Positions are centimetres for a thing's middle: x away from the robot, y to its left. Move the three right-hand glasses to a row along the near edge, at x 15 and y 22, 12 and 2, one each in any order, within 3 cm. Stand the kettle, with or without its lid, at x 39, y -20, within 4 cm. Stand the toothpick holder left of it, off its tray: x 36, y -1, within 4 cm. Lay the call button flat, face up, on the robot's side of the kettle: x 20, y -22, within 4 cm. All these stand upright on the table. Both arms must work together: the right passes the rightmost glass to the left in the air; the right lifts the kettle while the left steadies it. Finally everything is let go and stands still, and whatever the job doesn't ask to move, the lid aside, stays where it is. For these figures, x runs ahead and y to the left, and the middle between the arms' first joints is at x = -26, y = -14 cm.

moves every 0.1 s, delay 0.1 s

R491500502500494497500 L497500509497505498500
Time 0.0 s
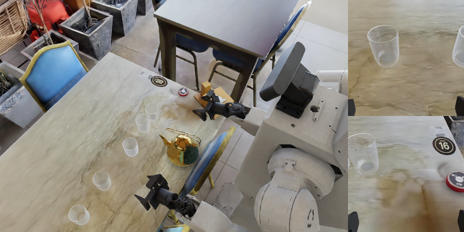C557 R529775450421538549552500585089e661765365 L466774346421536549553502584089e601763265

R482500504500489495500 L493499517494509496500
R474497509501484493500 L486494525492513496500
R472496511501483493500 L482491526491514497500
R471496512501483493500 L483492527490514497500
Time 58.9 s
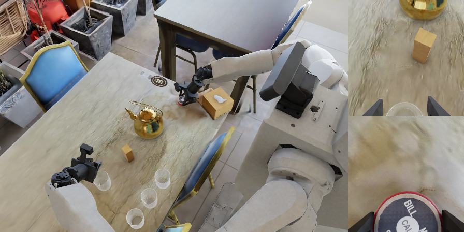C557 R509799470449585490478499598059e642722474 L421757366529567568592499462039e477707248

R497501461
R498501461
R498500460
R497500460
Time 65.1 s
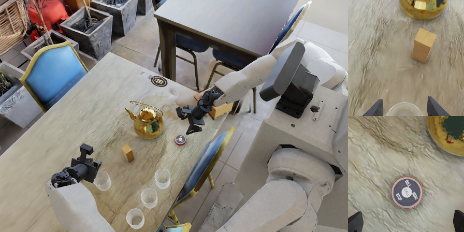C557 R512779419448585488478500597081e636720476 L421757366529567568592499462039e477707248

hold
hold
hold
hold
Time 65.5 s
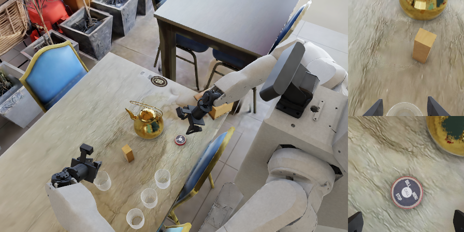C557 R512779419448585488478500597081e636720476 L421757366529567568592499462039e477707248

done
